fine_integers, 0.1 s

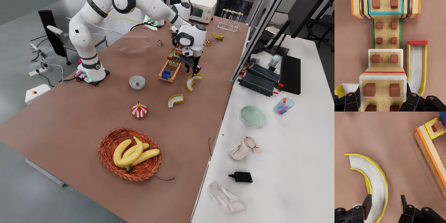R 660 -207 81, 0 -1 -100, -93 36 0, 53. L 461 39 86, 1 0 -100, -100 -10 -1, 64. Camera 851 -1151 851, -20 55 -81, 90 43 7
66002,-20651,8058,17708,-25825,118,5270,46066,3897,8634,-23281,21067,-122,6447

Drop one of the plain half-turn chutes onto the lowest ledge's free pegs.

66087,-20502,7441,17704,-25876,-34,2120,46054,3891,8629,-23287,21070,-143,2453
